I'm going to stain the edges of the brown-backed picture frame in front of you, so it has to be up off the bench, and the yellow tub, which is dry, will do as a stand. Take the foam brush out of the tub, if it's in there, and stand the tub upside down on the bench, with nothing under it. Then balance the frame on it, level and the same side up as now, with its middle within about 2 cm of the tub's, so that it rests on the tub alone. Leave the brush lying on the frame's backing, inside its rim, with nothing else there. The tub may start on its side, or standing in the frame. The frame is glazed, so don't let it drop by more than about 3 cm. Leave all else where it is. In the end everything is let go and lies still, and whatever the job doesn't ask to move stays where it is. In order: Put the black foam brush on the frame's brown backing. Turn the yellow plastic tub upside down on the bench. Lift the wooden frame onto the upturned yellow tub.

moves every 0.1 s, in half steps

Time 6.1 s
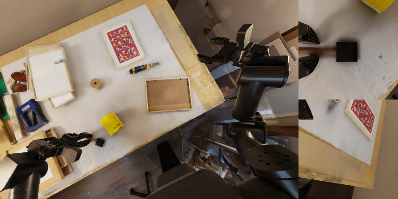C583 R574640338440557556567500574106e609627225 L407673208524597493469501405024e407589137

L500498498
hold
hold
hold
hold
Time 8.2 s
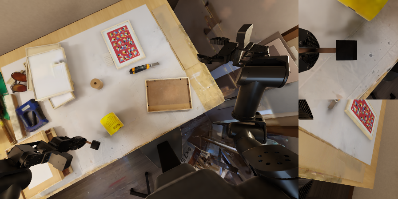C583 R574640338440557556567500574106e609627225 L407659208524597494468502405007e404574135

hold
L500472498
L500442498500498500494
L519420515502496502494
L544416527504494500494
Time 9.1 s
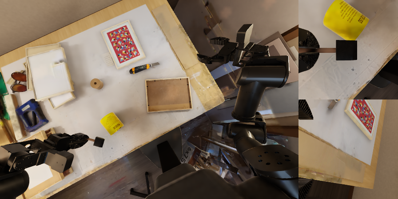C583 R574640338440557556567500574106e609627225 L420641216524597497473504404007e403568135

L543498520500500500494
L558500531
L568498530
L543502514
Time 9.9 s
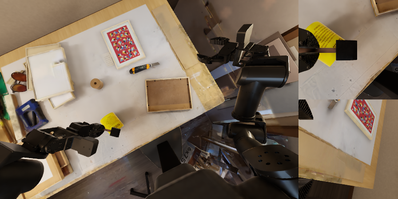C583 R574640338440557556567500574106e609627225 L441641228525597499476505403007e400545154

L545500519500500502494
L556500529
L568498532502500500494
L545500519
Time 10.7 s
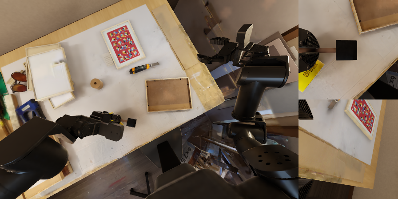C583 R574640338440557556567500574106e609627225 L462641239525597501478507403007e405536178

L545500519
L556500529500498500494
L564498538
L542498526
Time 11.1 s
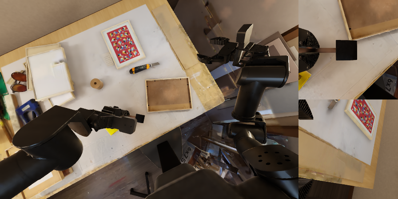C583 R574640338440557556567500574106e609627225 L472641244525597501479507402007e410535189

L542498526502500500494
L554500533
L564498538502498500494
L542498526
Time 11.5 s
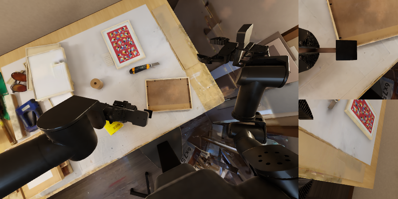C583 R574640338440557556567500574106e609627225 L482641250525597502481507402007e415534198

L542498526
L554498533502498500494
L566498540502498500494
L544498527
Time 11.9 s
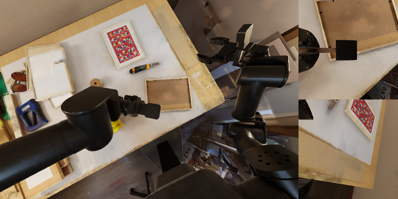C583 R574640338440557556567500574106e609627225 L493641256525597503482508402007e423535208

L542498526502498500494
L552498533
L566498538502498500494
L544498527
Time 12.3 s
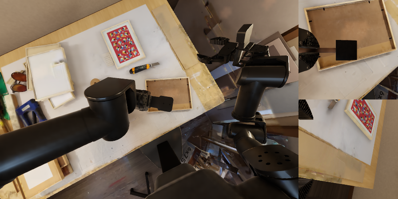C583 R574640338440557556567500574106e609627225 L502641262525597504483508402007e430536215

L544500525
L552502533502498500494e536528536
L566502538504498500494e544534539
L545500523
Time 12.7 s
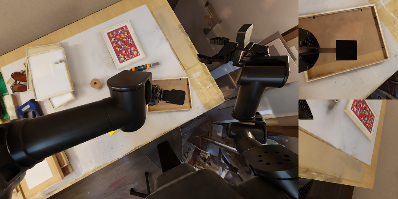C583 R574640338440557556567500574106e609627225 L513642268525597506484510402007e439541223

L541514522500498500494
L544532527500496500494
L556540529502496500494e544556533
L531524518e519548519
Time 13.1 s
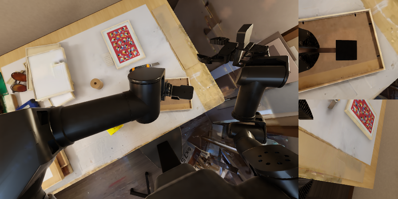C583 R574640338440557556567500574106e609627225 L522647273524597507486511402007e446548228

L516536503
L504554504500498498494
L502564500
L500550498500498500494
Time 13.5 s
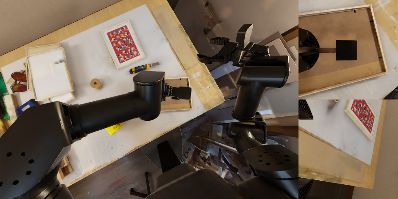C583 R574640338440557556567500574106e609627225 L523657274525596508487511401007e447556229

L500538498e496548500
L500532500e494548498
L504528496
L500520500
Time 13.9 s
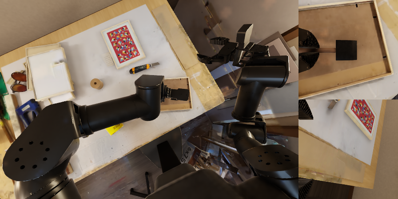C583 R574640338440557556567500574106e609627225 L523663274525596508488511401007e447564229

L498516502
L500516502e498528498
L500516500e496532496
L502514498
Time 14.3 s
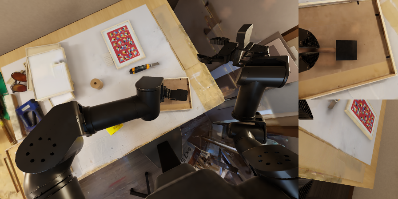C583 R574640338440557556567500574106e609627225 L523667274525597508488512401007e446568229

L500512500
L498506502
hold
hold
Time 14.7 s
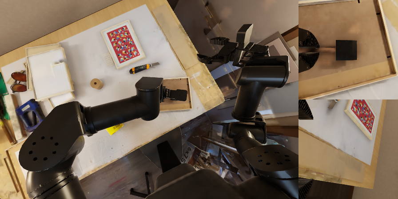C583 R574640338440557556567500574106e609627225 L523668274525596508488511401007e446569229

hold
L500500502502498500524
L500498502500498500524
L502498496498500500519
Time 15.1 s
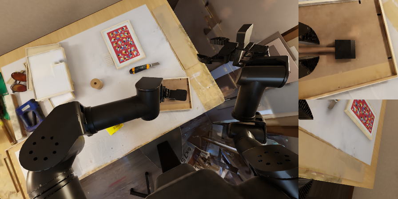C583 R574640338440557556567500574106e609627225 L523668274525597508488512401023e446569229

L502498500500500500507
L502470500
L500440500
L492410498498510494540e465462488
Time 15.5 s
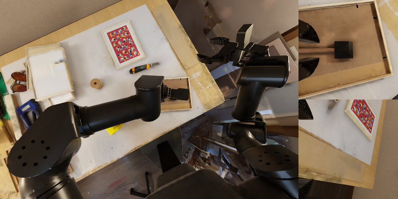C583 R574640338440557556567500574106e609627225 L523660273526596507487511401034e444565228

L482398493493520490540e451456479
L459430488493520490540
L443466479496518492540
L430488470492516492537
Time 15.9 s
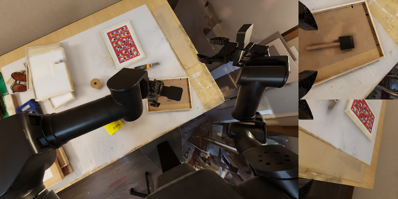C583 R574640338440557556567500574106e609627225 L516648271532595500475508403079e434559223

L453494479494510496526
L453498483496508496513
L444500471496514494500
L426504472494512494500
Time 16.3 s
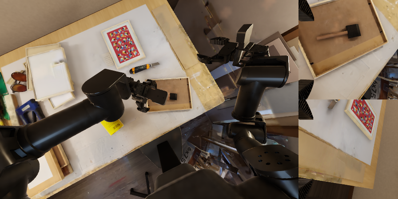C583 R574640338440557556567500574106e609627225 L504647265536593492466505406106e424558215

L453502479494508496500
L451502481496508496500
L440502475496512494500
L424504474494510494500
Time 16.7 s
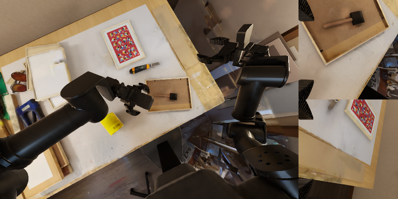C583 R574640338440557556567500574106e609627225 L493646260539591485458503409106e417559208

L451504483496506496500
L453504483496508496500
L440502475494514494500
L426506474494512494500
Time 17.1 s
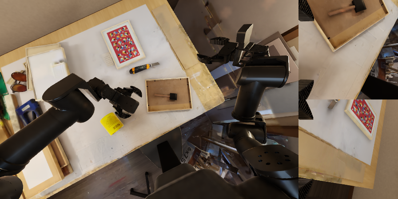C583 R574640338440557556567500574106e609627225 L482646256541589479450502413106e412561203

L451506483496506496500
L451504483494506496500
L440502475494512494500
L426504474494512494500
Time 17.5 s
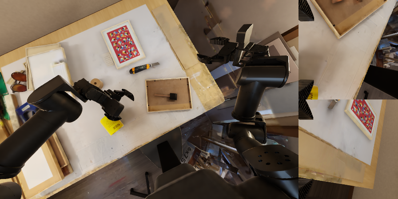C583 R574640338440557556567500574106e609627225 L471646251542586472443501418106e409563198

L451504481496508498500
L453504483496506496500
L440502475494512494500
L426504474494510494500
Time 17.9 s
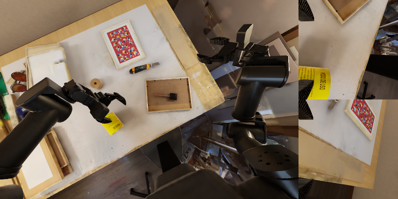C583 R574640338440557556567500574106e609627225 L459646246543584465436500423106e408566196

L453504485496506496500
L453506483496508496500
L447504477494512494500
L443506479494510494500
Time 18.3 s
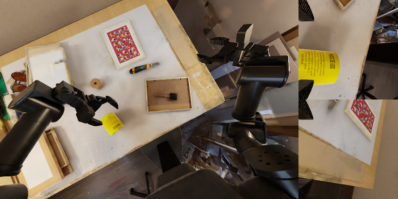C583 R574640338440557556567500574106e609627225 L449647242543581459430500428106e408569195

L453504485496508496500
L476504493e505492512
L488512497498502498500e509492518
L484520493498506498500
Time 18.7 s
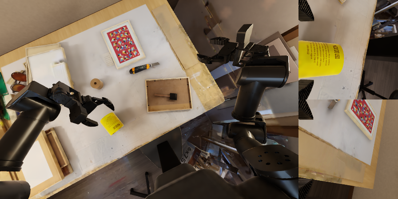C583 R574640338440557556567500574106e609627225 L444648240543579457428501431106e409569197

L483524491498504498500
L488522493496504498500
L490516497e513504519
L494514498e513498519
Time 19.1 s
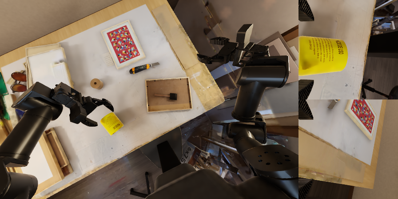C583 R574640338440557556567500574106e609627225 L442652239543578454426501433106e412572200

L488514495498502502500
L490514495498504500500
L492512496
L496508498
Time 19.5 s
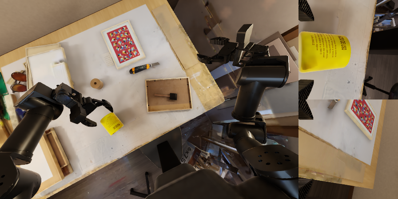C583 R574640338440557556567500574106e609627225 L440654238542577452424501435106e413573202

Le507496510
Le507494510
L496500500
hold
